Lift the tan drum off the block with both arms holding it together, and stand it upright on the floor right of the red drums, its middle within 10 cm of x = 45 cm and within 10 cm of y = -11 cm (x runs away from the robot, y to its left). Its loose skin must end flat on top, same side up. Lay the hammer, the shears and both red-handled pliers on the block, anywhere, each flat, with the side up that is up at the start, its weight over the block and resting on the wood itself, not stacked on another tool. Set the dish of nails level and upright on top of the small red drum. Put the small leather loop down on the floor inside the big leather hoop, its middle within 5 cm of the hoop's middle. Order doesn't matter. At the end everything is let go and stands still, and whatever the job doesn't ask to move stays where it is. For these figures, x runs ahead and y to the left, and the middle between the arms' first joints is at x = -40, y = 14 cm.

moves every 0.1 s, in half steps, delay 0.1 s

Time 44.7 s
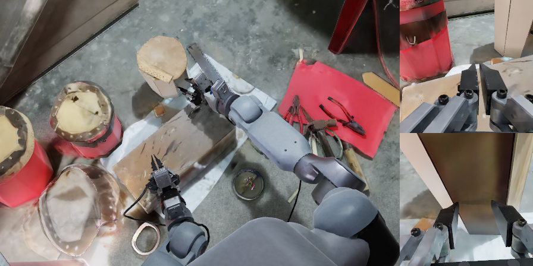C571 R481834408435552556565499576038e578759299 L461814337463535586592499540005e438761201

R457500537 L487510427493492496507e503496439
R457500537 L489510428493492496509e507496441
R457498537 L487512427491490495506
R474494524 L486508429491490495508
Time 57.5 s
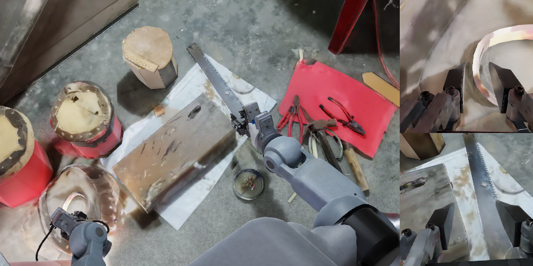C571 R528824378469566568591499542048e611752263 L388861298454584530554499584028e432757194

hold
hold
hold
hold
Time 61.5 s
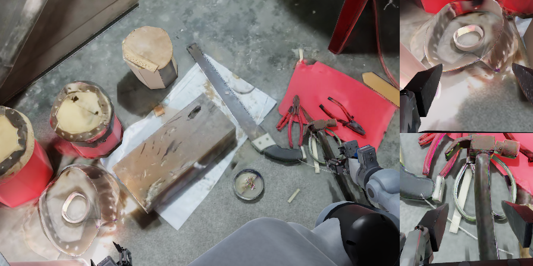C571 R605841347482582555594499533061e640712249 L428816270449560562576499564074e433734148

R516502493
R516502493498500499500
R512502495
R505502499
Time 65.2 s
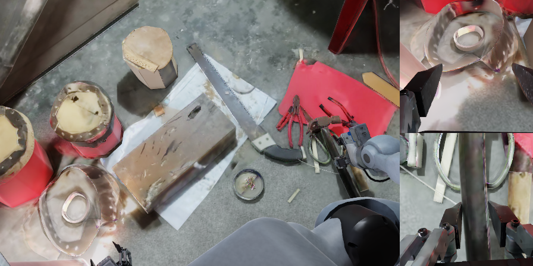C571 R612847342494598520594499534030e643703279 L428816270449560562576499564074e433733148

R494480506e503472518
R494492506e500482519
R494496506
R495498501
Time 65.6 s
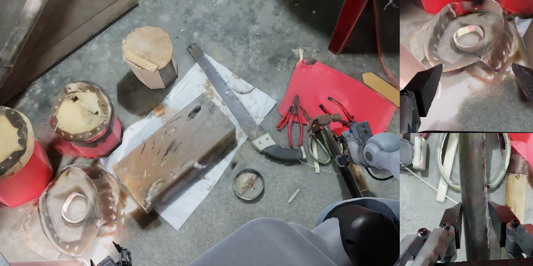C571 R612844343494598520594499534030e644698281 L428816270449560562576499564074e433733148

R495498504
R495498504
R497498505
R497498505
R498498503
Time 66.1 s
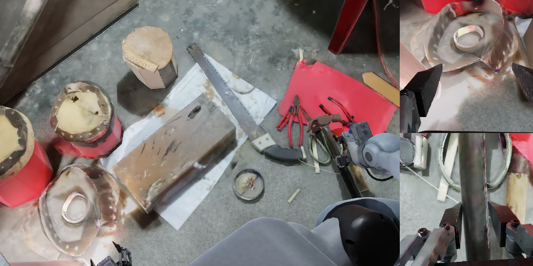C571 R612844342493598520594499534030e644698281 L428816270449560562576499564074e433733148

hold
hold
hold
hold
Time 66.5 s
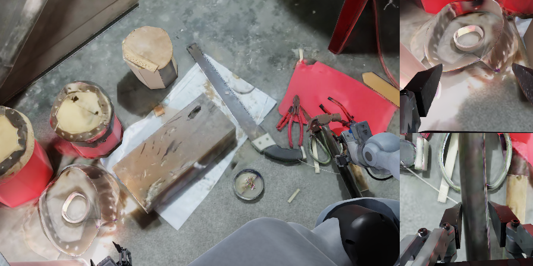C571 R611844343493598520594499534030e644698281 L428816270449560562576499564074e433733148

R492496498
R483492497
R462482494
R446476489e500482516
R434470486e498478522
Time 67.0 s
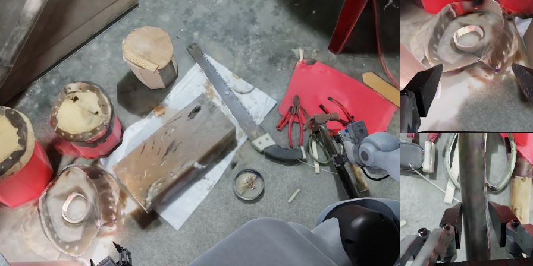C571 R607841343494598521594499533030e644698281 L428816270449560562576499564074e433733148

R432468485
R431470483
R429468486500500500490
R428468488e494488529
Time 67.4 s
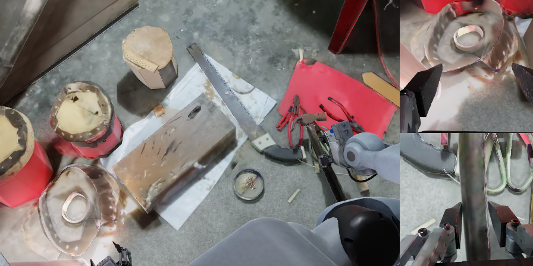C571 R595835340495598521594498533030e644695284 L428816270449560562576499564074e433733148

R425468489e493484540
R429470486499498502490
R431472483
R427476487
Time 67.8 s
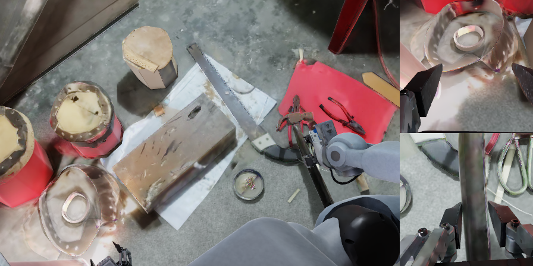C571 R582829338495598521595498532030e643695290 L428816270449560562576499564074e433733148

R425482486e485510542
R422488486501500503490e481524540
R424492488
R420498485
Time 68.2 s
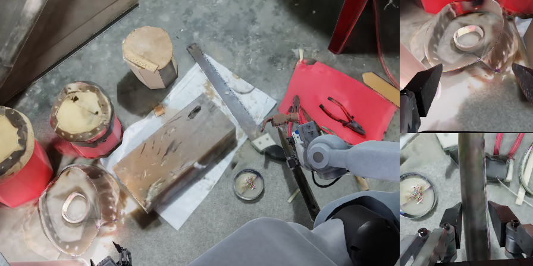C571 R569826336495598521595498532030e640699295 L428816270449560562576499564074e433733148

R418498486
R417498488499500502490
R417498491e465574507
R416498490e462566517
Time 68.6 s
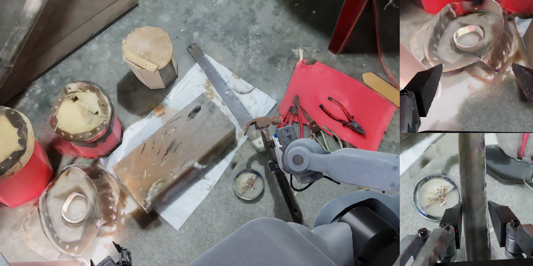C571 R555826333495598520595498531030e635715292 L428816270449560562576499564074e433733148

R420496490
R418498486499500502490
R419498484
R418498489e448552525
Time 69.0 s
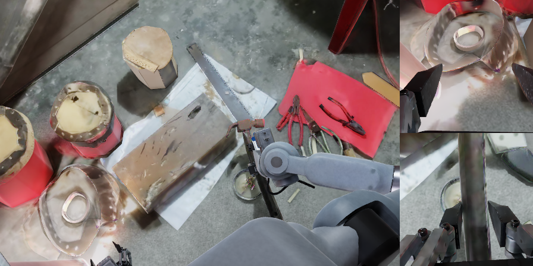C571 R540826331496598520595498531030e627729293 L428816270449560562576499564074e433733148

R423500489e447542534
R423500492
R421500488499500502490
R424500488e439542524
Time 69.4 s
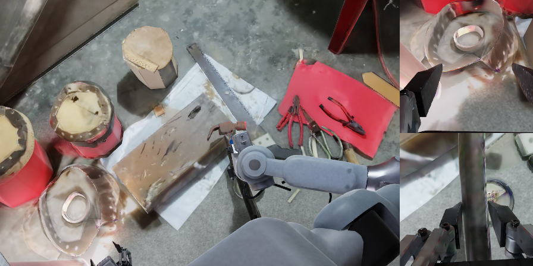C571 R525826328495598520595498530030e616739297 L428816270449560562576499564074e433733148

R424500490e437532535
R423500492
R421500488499500502490
R424500488e430530524
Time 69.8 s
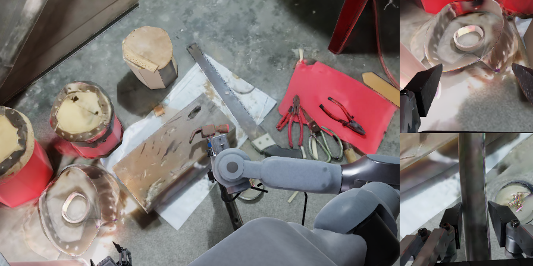C571 R511827326495598519595499530030e604747301 L428816270449560562576499564074e433733148

R426500491e430520533
R425498493
R421498488
R424500488500500500490
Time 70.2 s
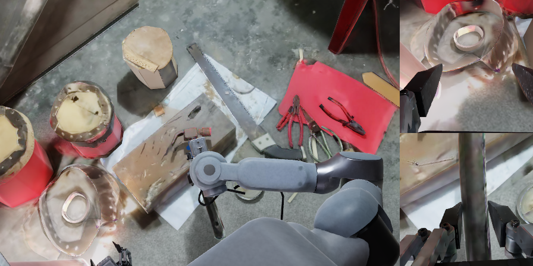C571 R497827324495598519596499529030e591752305 L428816270449560562576499564074e433733148

R424500490e422500545
R424500490e423484564
R423496496503498499490
R422496494
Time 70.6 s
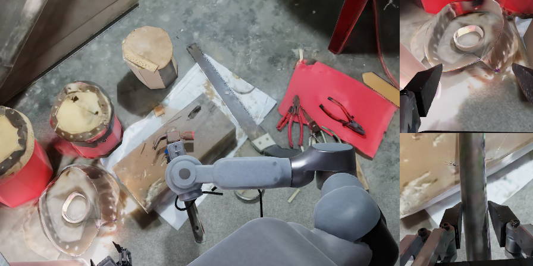C571 R483827321495598518596499528030e576753311 L428816270449560562576499564074e433733148

R424498490
R426500491500500500490
R424500490e421488520
R423498492e419484519
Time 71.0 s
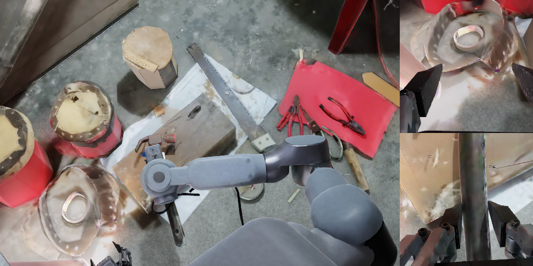C571 R468827318496598518596499527030e562752315 L428816270449560562576499564074e433733148

R429498495
R453498498
R469512498e463480520
R474522501e464474525
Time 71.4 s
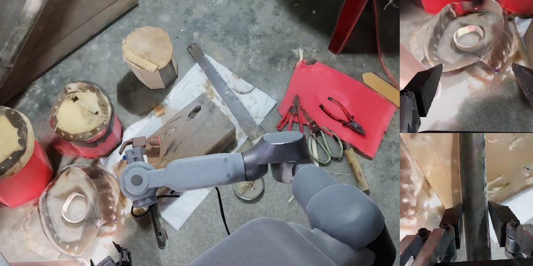C571 R457828316496598517596500527030e550750317 L428816270449560562576499564074e433733148

R473520503
R485518503
R494518499
R497518501e485480521
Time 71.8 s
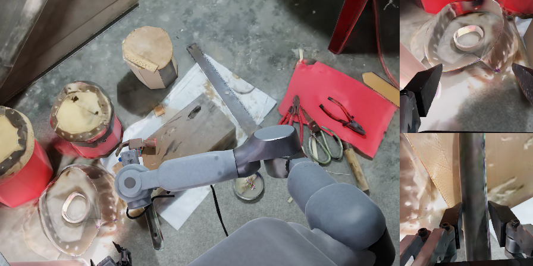C571 R454832317496598518596499527030e546747319 L428816270449560562576499564074e433733148

R495516497e483474525
R494510506
R496510507
R497514501
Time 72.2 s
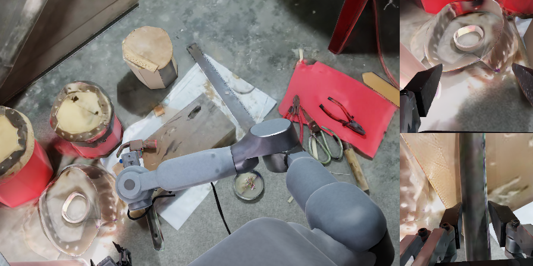C571 R454835317496598518596499527030e544745322 L428816270449560562576499564074e433733148

R496508500500500500523e488486512
R497504498500500500523e488486512
R496498502501498498521
R501504498501498498507
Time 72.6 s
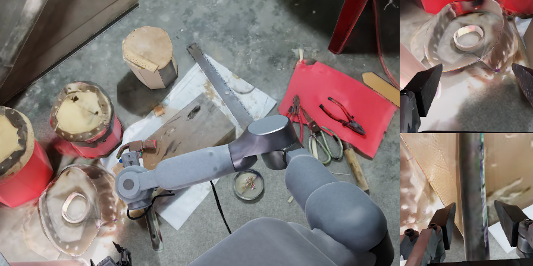C571 R453836317495598518596500527048e543743323 L428816270449560562576499564074e433733148

R501504498
R501504498
hold
hold
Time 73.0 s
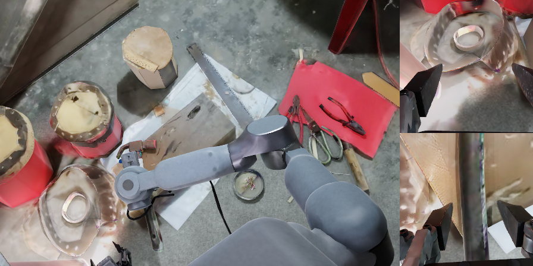C571 R454836317496598518596499527052e543743324 L428816270449560562576499564074e433733148

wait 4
R500488500
R500478500
R506458501
R511446504e511466537
R531460511e527462544
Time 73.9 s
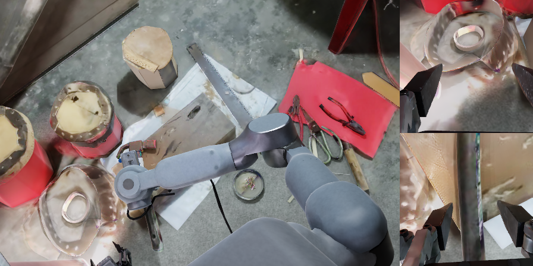C571 R455832316497598518596498527052e544742325 L428816270449560562576499564074e433733148

R548476521503498502500
R567494521
R567496516502498501500
R567498516e563472528
